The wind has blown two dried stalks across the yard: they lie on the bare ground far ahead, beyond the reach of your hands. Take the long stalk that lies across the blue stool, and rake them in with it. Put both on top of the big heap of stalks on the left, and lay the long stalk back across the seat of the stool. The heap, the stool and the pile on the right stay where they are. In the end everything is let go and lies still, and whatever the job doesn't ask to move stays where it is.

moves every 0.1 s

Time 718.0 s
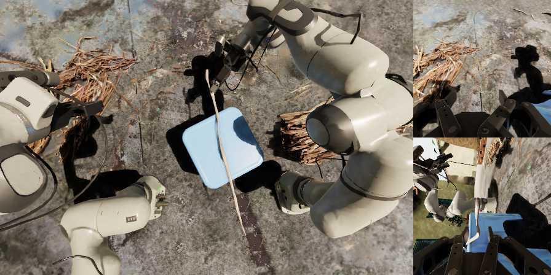C585 R509651311441519422503598521043e592583272 L412618289501588548600498503088e433570140

R494501492
R497501497500500501460
R499502499500500501460
R500501501500501500460
R500500501500501500469
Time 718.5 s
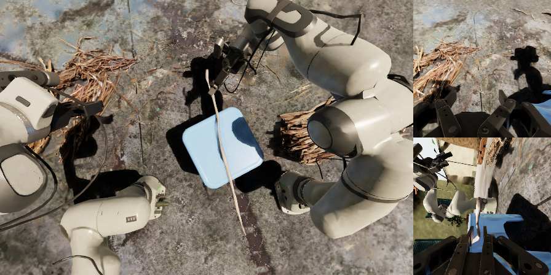C585 R508651309440519422503598521019e591582271 L412618289501588548600498503088e433570140

R500500501500500500477
R499500500500500500486
R499501500500500500493
R500501500500500500495
R500501500500500500495
R500501501500500500495
R500500501
R500500500
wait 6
R500495501
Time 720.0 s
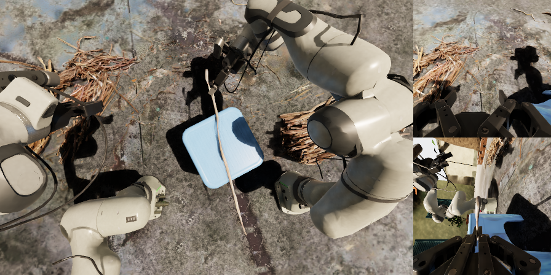C585 R508651309440519422503598521006e591581270 L412618289501588548600498503088e433570140

R500490501
R502480503500501499495
R504473504500502498495
R511473508500506494495
R516478510500509491495
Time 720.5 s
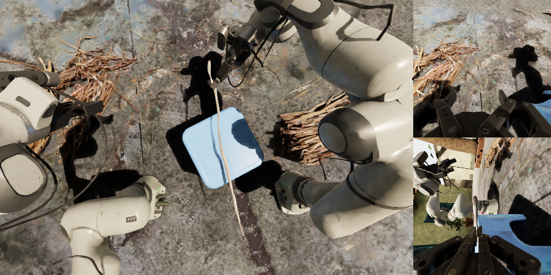C585 R511641313437523426511597522006e594575267 L412618289501588548600498503088e433570140

R523488514501512487495
R526495515501514484495
R527498517501516482495
R527498516500516482495
R526498516499516482495
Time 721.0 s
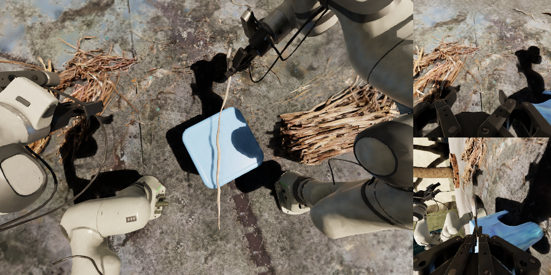C585 R525638323429545446545588515006e601561256 L412618289501588548600498503088e433570140

R527499516498516483495
R527499517496516483495
R527498517495516483495
R527498517495515483495
R527498517494515483495
